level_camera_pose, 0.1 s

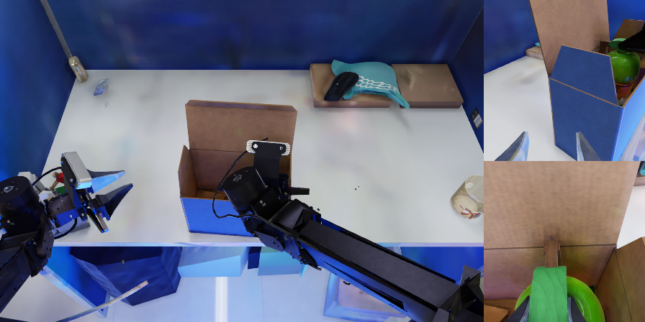R 47 662 432, 6 49 87, 100 1 -8, 22. L -234 644 399, 81 9 58, 58 -1 -81, 32. Camera 854, 0 82 57, 100 0 0
R512665358506549587600501492022 L442661350581509558558499419032

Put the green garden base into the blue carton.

R512667358508547588600501491000
